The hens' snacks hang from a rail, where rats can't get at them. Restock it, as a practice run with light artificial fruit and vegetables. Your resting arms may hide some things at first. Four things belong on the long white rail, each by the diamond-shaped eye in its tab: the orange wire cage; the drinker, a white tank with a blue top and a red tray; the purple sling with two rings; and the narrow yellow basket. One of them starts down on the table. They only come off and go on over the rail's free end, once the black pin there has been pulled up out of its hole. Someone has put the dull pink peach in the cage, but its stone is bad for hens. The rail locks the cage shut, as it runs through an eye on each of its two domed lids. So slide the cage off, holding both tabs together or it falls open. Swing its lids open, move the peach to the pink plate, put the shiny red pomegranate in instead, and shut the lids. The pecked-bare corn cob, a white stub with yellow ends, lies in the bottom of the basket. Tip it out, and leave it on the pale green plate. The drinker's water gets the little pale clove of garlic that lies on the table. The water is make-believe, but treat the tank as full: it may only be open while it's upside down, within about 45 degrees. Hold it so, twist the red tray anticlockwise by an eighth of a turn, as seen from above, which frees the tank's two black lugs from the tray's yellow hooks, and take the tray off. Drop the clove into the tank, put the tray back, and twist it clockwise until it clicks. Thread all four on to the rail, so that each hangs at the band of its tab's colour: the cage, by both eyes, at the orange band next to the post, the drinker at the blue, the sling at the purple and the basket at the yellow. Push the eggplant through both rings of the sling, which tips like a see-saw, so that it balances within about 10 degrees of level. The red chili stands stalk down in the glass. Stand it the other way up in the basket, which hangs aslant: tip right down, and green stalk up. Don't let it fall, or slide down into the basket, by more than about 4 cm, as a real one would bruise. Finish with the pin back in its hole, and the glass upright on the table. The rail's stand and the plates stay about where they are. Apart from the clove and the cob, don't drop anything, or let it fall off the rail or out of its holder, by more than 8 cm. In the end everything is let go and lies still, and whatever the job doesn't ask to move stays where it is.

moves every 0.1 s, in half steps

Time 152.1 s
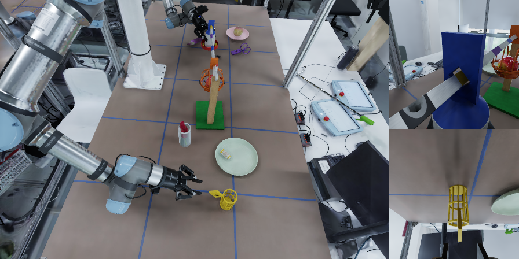C556 R504706313585553494507500600045 L524691550555538426420501440065

L499500351
L499498351
L499498351
L501498350
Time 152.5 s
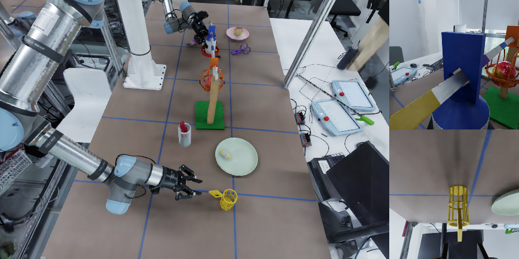C556 R504706313585553494507500600045 L524691534555538426420501440065

L501498350
L501498350
L501498350
L499498351
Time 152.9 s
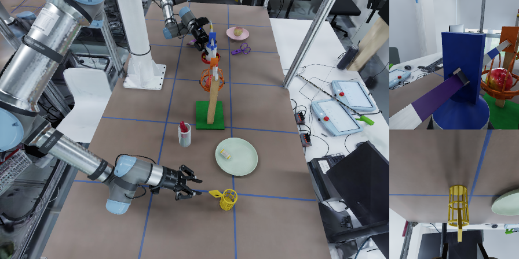C556 R504706313585553494507500600045 L524691514555538426420501440065

L500498360
L500498372
L498500401
L498504427
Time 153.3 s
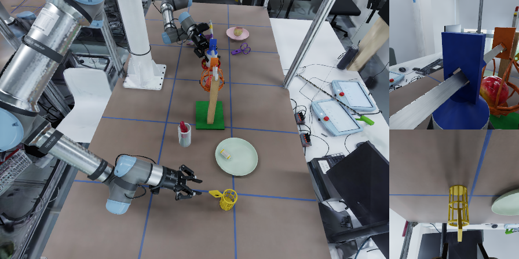C556 R504706313585553494507500600045 L524691499555538426420501440065

L498504454
L500502472
L501500486500500500523
L500498493500500500523
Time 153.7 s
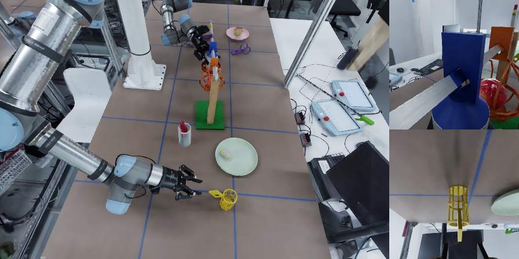C556 R504706313585553494507500600045 L524691495555538426420501440065

L500498496500500500523
L499500498500500500523
L499500498500500500518
hold
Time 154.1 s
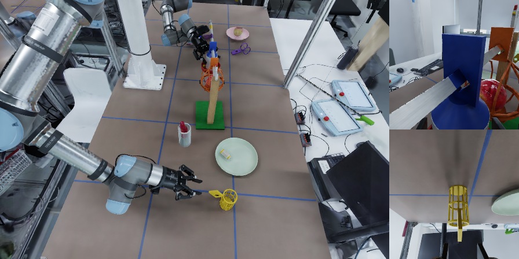C556 R504706313585553494507500600045 L524691495555538426420501440088

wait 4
L485490518
L472480538
L447462571
L427448600
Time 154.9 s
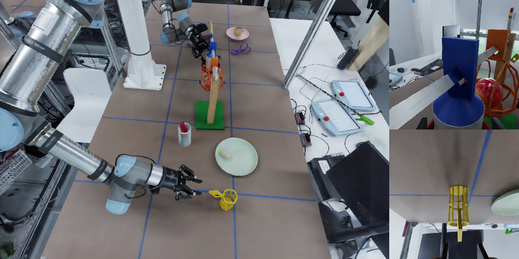C556 R504706313585553494507500600045 L521689499555538426420501440088

L418452636500500500483
L416458663500500500483
L424476688497492514483
L430490706490484527490
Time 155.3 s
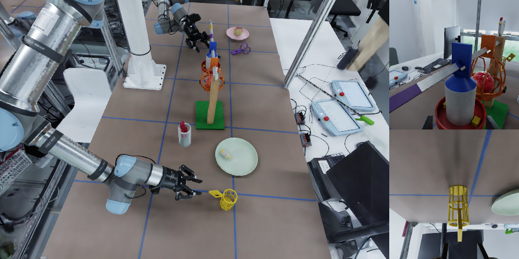C556 R504706313585553494507500600045 L511685517555539426420499440073

L438502715479466555495
L443508719470452579500
L445512718464436594500
L446512717458424605500
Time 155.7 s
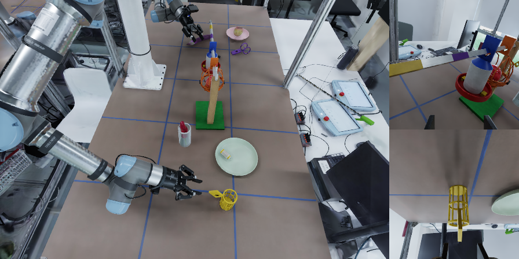C556 R504706313585553494507500600045 L504686543556547432437471428070

L449514713456414606500
L452514711456408606500
L468514706456402601500
L483516704456396597500
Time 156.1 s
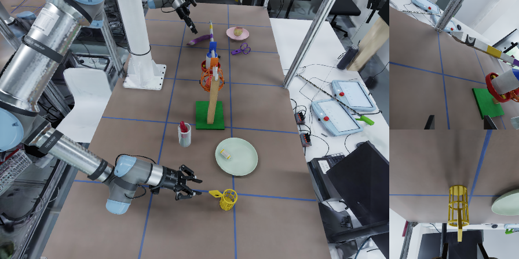C556 R504706313585553494507500600045 L498689569555561443486439422070

L518520692455390592500
L548524681455386588500
L587526660456382582500
L614530642456378578500
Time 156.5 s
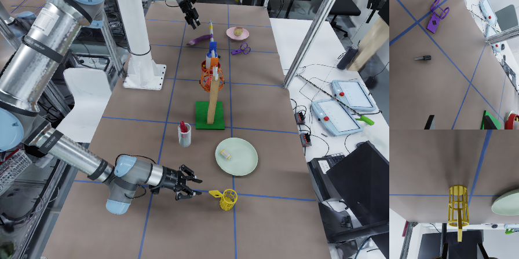C556 R504706313585553494507500600045 L501691588554571454537432437070

L636534621457376572500
L650540606457372568500
L657546585458370563500
L662550571458366558500
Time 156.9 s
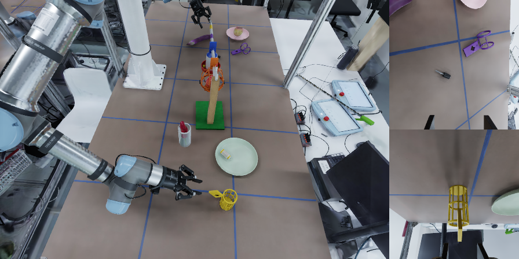C556 R504706313585553494507500600045 L520697603550581470582445487070

L661560555459364553500
L662566540460362550500
L658574526461360544500
L656578515462360542500
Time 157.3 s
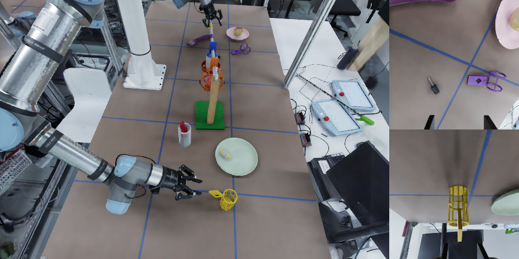C556 R504706313585553494507500600045 L537704608546587482585463537070

L653582506463358536500
L650584501466358532500
L648586497468356529500
L645586497471354525500
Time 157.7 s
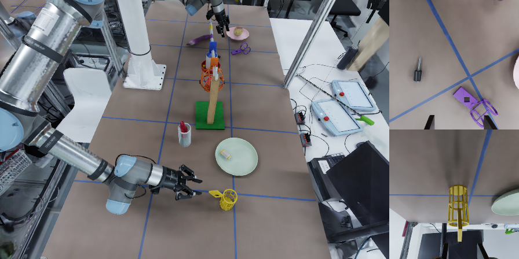C556 R504706313585553494507500600045 L557716609538592495546486588070

L638580496473362521500
L628576495476368519500
L606560497480392514500
L585548498486412511500
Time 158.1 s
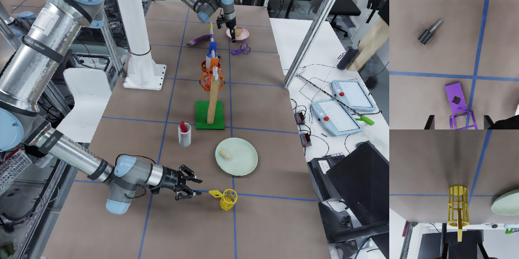C556 R504706313585553494507500600045 L573726608530595505494497600070

L556530499490440506500
L535518500495464503500
L519508500497480502500
L510502501498490501500
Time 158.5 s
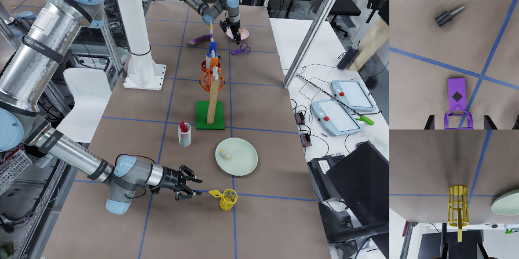C556 R504706313585553494507500600045 L578729608527596507475500597070

L505500501
L504498502
hold
hold
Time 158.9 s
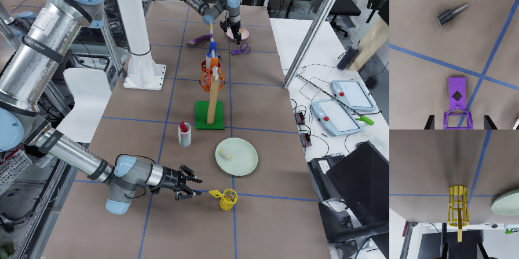C556 R504706313585553494507500600045 L578729608526596507474500596070

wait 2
L497520499502500492500
L493540497504500484500
L488576496509498472500
L481606495511496461500
L482612497511496463500
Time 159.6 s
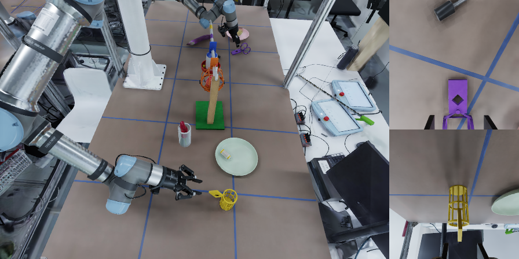C556 R504706313585553494507500600045 L578736608536593510472500596070

L482610497509496469500
L486592497505498478500
L490576499504500488500
L493560500503500493500
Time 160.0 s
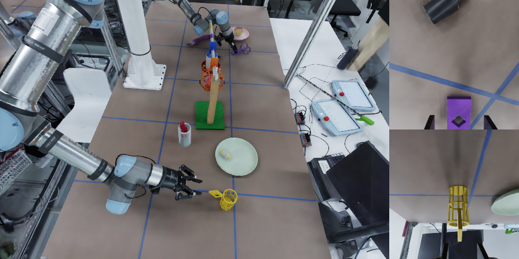C556 R504706313585553494507500600045 L576747608545588514471500596070

L496548500
L496534498501500497460
L498522497500500500460
L498514497500500500460
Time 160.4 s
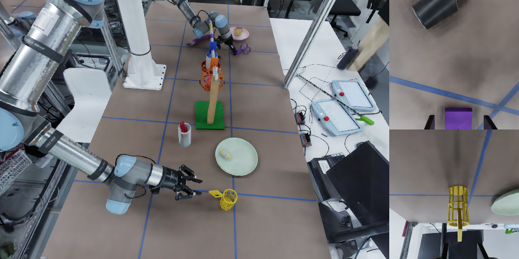C556 R504706313585553494507500600045 L576752608546588514471500596064

L498508497
L496504498500500500460
L496504498500500500460
L496504498500500500462
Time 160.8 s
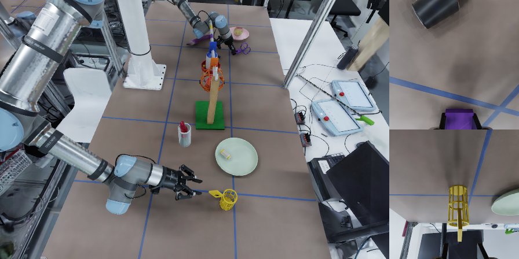C556 R504706313585553494507500600045 L576752608546587514471500596038

L496504498500502500462
L496502498500502500462
L496502498
L496502500
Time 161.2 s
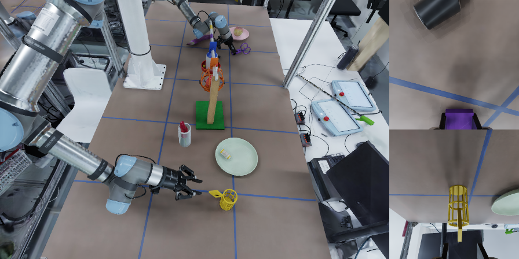C556 R504706313585553494507500600045 L576752607547587514471500596038

L496504500
L496504500
L496504500
L496502500
L496476500
L496450500
L491408508501506502490
L491370512501514502490
L487364517505548501490
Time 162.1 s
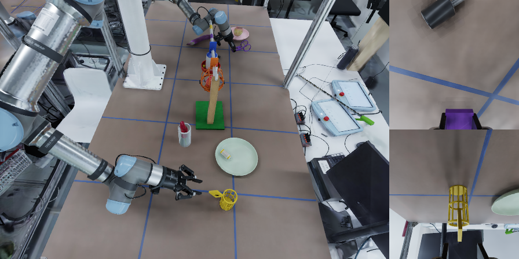C556 R504706313585553494507500600045 L575743608546588513474500597038

L482366520508582502490
L479376520512612497490
L475384517515630493490
L468390512517640485490
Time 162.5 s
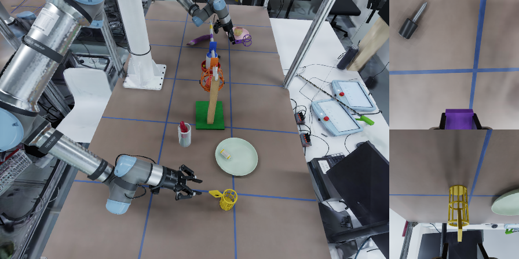C556 R504706313585553494507500600045 L573730610548588500508496600038

L462392507519644477490
L453398500521646469490
L449402496521646462490
L441406491523642453490
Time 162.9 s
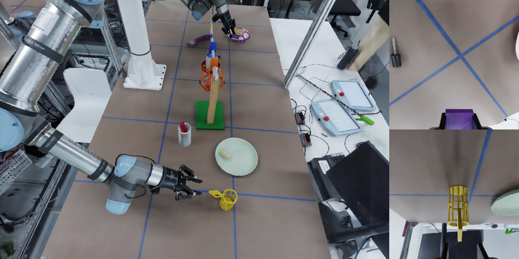C556 R504706313585553494507500600045 L569718610549584476562486577038

L436412487522640447490
L433416482522638440490
L430418481522634433490
L429420480521632427490
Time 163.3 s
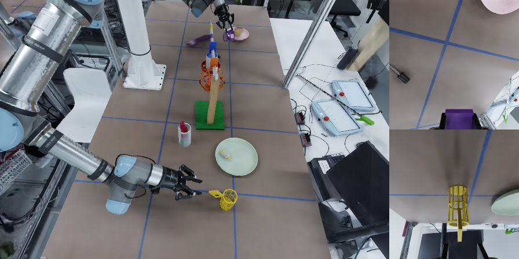C556 R504706313585553494507500600045 L560707608545576453589460522038

L429422480520628420490
L429424480518624414490
L430428481518620410490
L430428481517616404490
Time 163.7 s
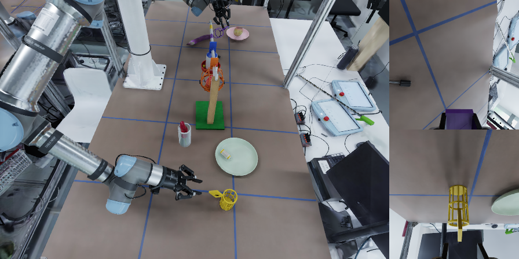C556 R504706313585553494507500600045 L552697605540565435569432474038

L430428481516612399490
L431428483514608396490
L431430483512606392490
L433430482511602386490
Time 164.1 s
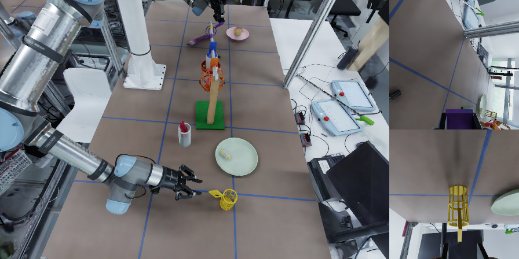C556 R504706313585553494507500600045 L544690602533555423524417450038

L433430482507598384490
L434432479505594380490
L435432478503590377490
L435434474500586376490
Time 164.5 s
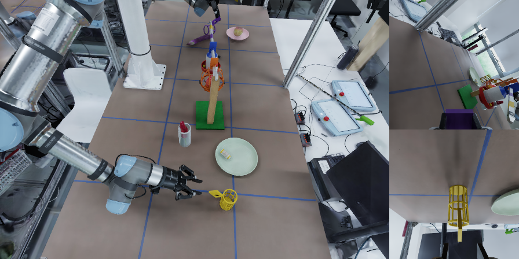C556 R504706313585553494507500600045 L535681599521543412454425453038

L437434473498584373490
L438436467494580370490
L439438464493578369490
L441436449492568381490
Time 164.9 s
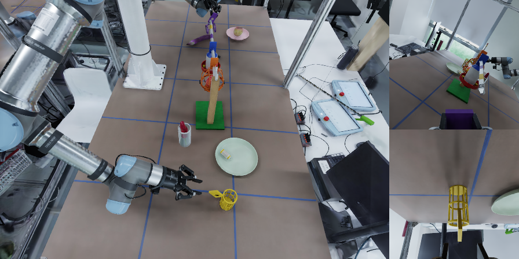C556 R504706313585553494507500600045 L528673595509533406410462478038

L442432435490558394490
L455442425491540424490
L467450417493526450490
L478466436497514472490
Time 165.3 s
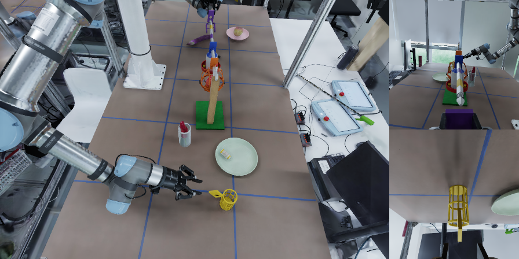C556 R504706313585553494507500600045 L523667588502528404400494496038

L488478456498508485490
L494486475499504494490
L497492488
L499496494
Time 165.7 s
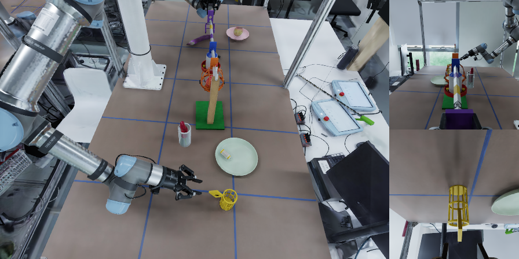C556 R504706313585553494507500600045 L521664583501527404400499499038

L498498497
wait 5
L500500493
L501500483
L501500471
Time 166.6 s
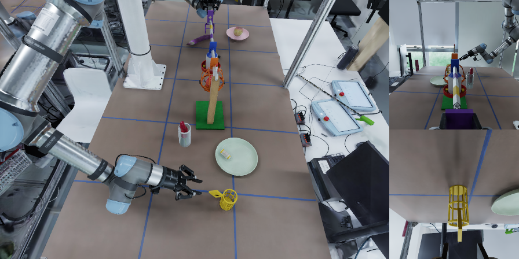C556 R504706313585553494507500600045 L521664582500527404400499500038

L502500464
L501500460
L502500457
L501500451
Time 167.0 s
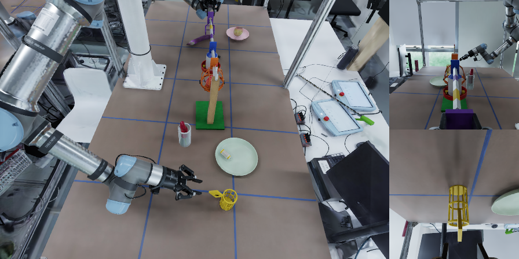C556 R504706313585553494507500600045 L521664577500527404400499500038

L500500446502498499490
L502500433504498500490
L501498425
L501498413507500500490
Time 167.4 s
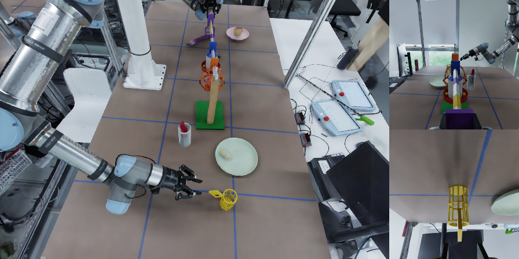C556 R504706313585553494507500600045 L521664571501528404400500499038

L502498406509500499490
L503500393509500499490
L501500382507500500490
L502500375
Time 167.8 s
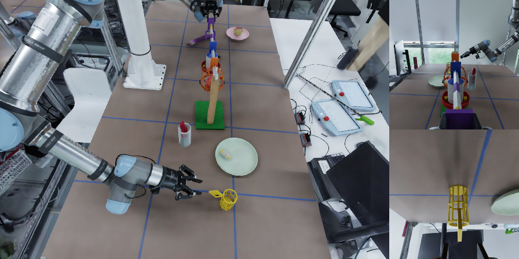C556 R504706313585553494507500600045 L521664559501531405400500499038

L502500368
L502500363
L503502362
L502502372
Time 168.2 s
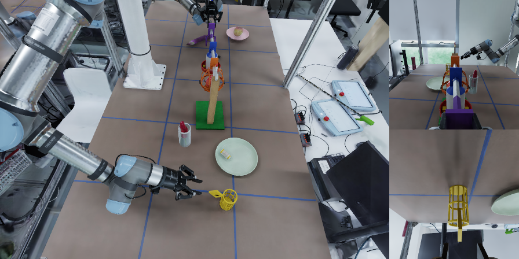C556 R504706313585553494507500600045 L521664541500532405400500500038

L502500384
L502504410
L502506433
L501506460
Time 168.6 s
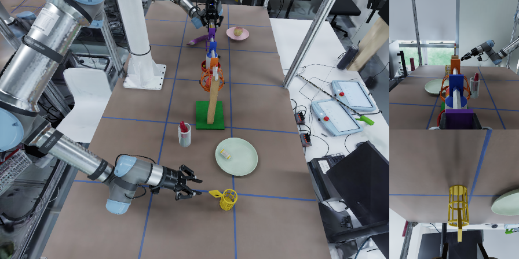C556 R504706313585553494507500600045 L521664529500532405400499500038

L503506477
L503504489500500500522
L503504493500500500522
L502502496500500500522
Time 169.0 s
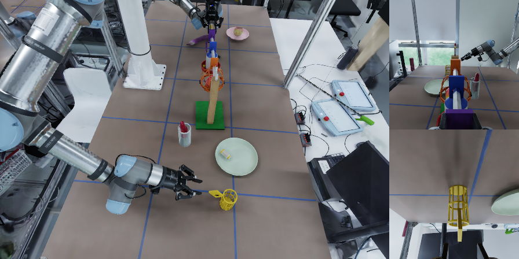C556 R504706313585553494507500600045 L521665527500532405400499500040

L502502499500500500522
L502502499500500500518
hold
hold
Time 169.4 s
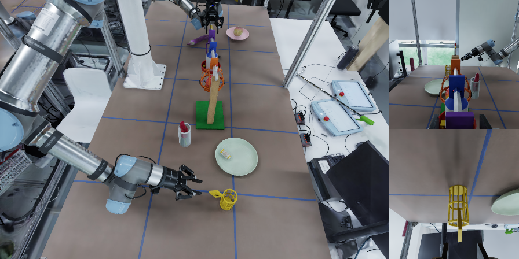C556 R504706313585553494507500600045 L522665527500532405400499500060

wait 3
R520514498
R539530495
R566546493
R584556492
R582552493
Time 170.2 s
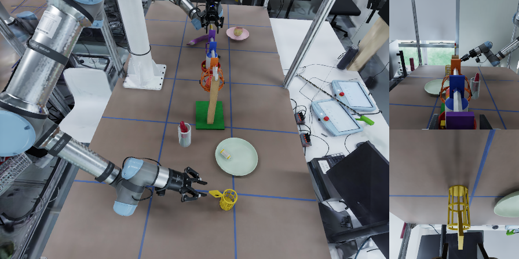C556 R510710312585553494507500600045 L522665527500532405400499500060

R575546492
R560538494
R548530494
R533520496500502500460
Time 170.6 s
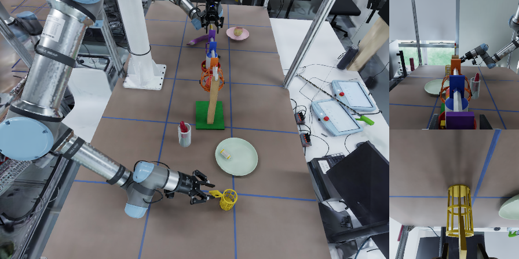C556 R519716312584553494507500600045 L522665527500532405400499500060

R522512498500502500460
R513506499500502500460
R506502499
R503500498500500500468
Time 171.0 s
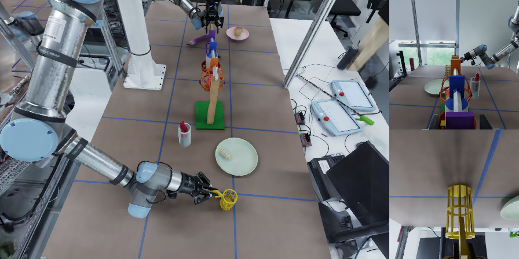C556 R521717311584553494508500600013 L521665527500532405400500500060

R502500499500500500483
R502500499500500500491
R499500498500500500491
R499500498500500500491
hold
R498474501 L499492526
R498448501 L499482549
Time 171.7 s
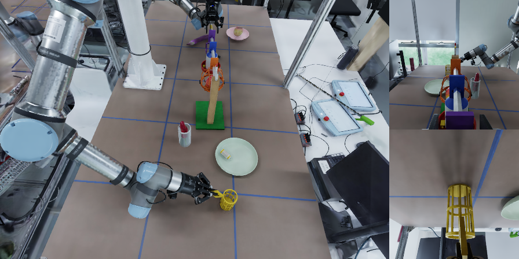C556 R521717311584553494508500600009 L521665528500532405400499500060

R502404522502500503491 L491464594
R504368542502500508491 L487450629
R509338574504498514491 L462434658500500500510
R512320598504498519491 L440422676500500500510
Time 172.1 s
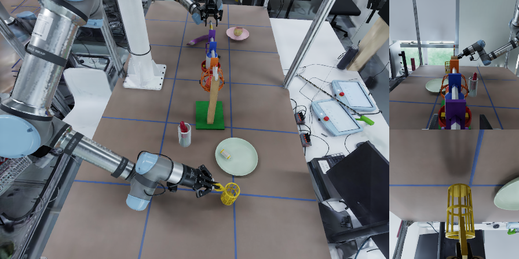C556 R522703316583556494507499600009 L520660542500532405400499500060

R516310619506496522491 L421434690500500500510
R520308633506496525491 L407446698500500500510
R528320651506496525491 L407484694509482523500
R536332665506496525491 L409514686517466548500
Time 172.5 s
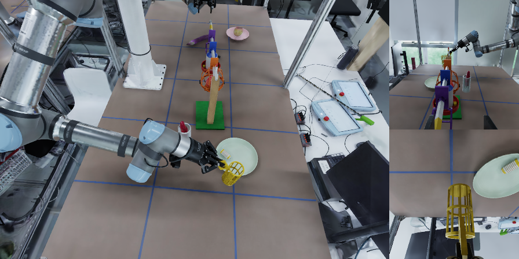C556 R525681331577564497506498600009 L509654565501533406400497498070

R548356681503496524491 L419542668527446572500
R559376695503496524491 L429558650534430592500
R567392705503496524491 L435572637541418599500
R573406710503496524491 L440580629545410601500
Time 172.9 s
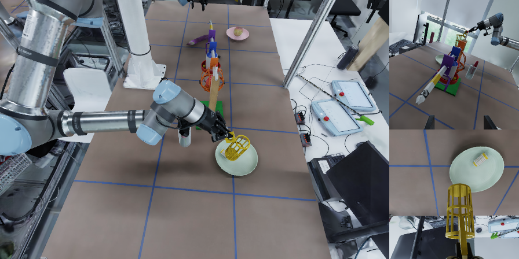C556 R533665353570572499505497600009 L501660584511548413411465470070

R575412714501496525491 L444592627547404598500
R576416716500496523491 L444600625550398594500
R576418716500496523491 L448612623554392586500
R576418716499494522491 L448622620557388580500
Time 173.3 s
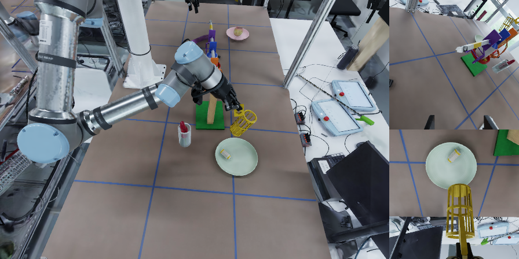C556 R543655379562578500504497600009 L494672599520571432452447430070

R575420717499494522491 L451636616562384568500
R573420718497494523491 L453648612566380559500
R566428722497494523491 L455662611570378542500
R557434727496494521491 L457670610574376530500
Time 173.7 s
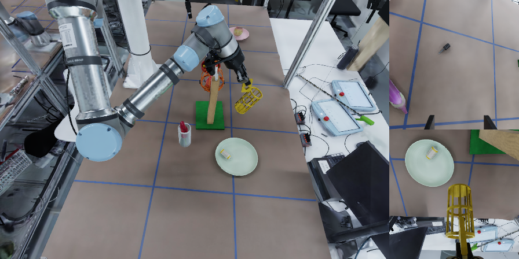C556 R552646405555584501502498600009 L489691612523591466507464407070

R542450732497494518491 L458670605574384511500
R529466737497494518491 L461666598573392498500
R515478741498496513491 L468638582563414488500
R506488742498496508491 L472614566553434484500
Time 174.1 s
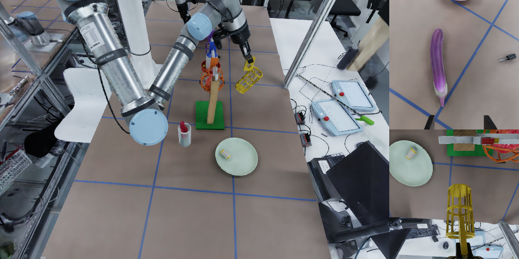C556 R557641430549587501499499600009 L484709623526597503547490412070

R500494743 L483576545536458486500
R495498744 L489546528522474489500
R495500744 L494524513510486494500
R493500745 L497512507505494497500
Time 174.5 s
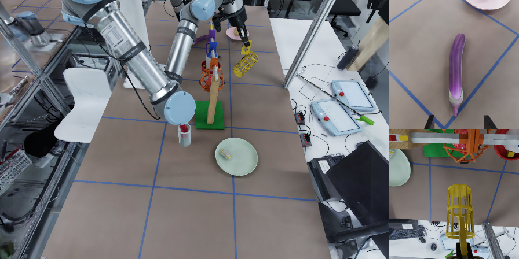C556 R557640459547588501498500600009 L482717628529593522561500421070

R491504744 L498506501
R489508745
R483516744
R481524743
